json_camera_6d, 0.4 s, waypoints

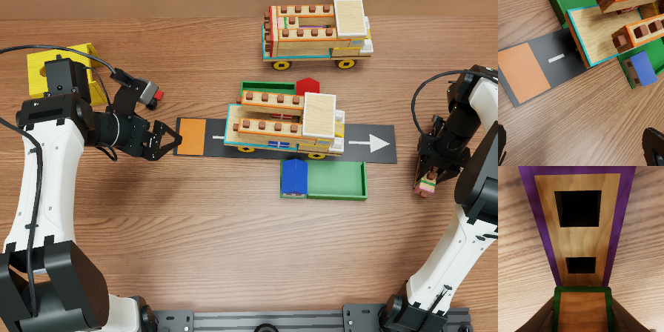R 389 28 915, -16 71 68, 94 33 -12, 31. L -166 -62 782, 60 -2 80, 76 31 -57, 93. Camera 908, 1 -34 -94
{"right": {"position": [0.389, 0.028, 0.915], "rotation": [0.310, -0.621, 0.720, 0.937, 0.327, -0.122], "gripper": 0.031}, "left": {"position": [-0.166, -0.062, 0.782], "rotation": [0.237, -0.950, -0.205, 0.760, 0.313, -0.569], "gripper": 0.093}}

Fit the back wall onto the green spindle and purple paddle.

{"right": {"position": [0.389, 0.023, 0.909], "rotation": [0.324, -0.634, 0.702, 0.933, 0.335, -0.128], "gripper": 0.018}, "left": {"position": [-0.216, -0.042, 0.790], "rotation": [0.388, -0.900, -0.199, 0.751, 0.434, -0.497], "gripper": 0.094}}
